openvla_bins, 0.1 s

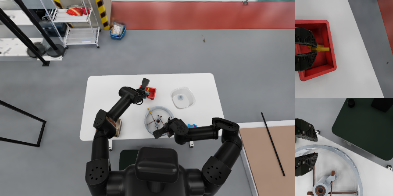R 150 266 1161, -2 41 91, -47 -81 35, 29. L -5 -52 1297, 23 -14 96, 91 39 -16, 13. Camera 1227, 2 -41 -91

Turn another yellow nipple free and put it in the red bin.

128 129 130 128 128 128 79 128 129 130 128 128 128 0
